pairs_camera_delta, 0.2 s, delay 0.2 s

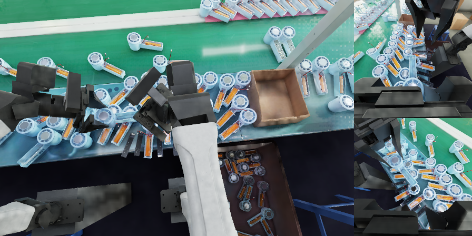R -44 12 529, -53 0 85, 53 -78 33, 67. L -231 -3 565, 78 9 62, 16 93 -33, 56. Camera 671, 0 -32 -95

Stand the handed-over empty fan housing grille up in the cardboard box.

R: position x=-36 y=-18 z=-5 rotation rx=+5.6 ry=-14.2 rz=-24.1 grip=+7 | L: position x=+26 y=+1 z=-1 rotation rx=+0.2 ry=+6.4 rz=+11.9 grip=-16
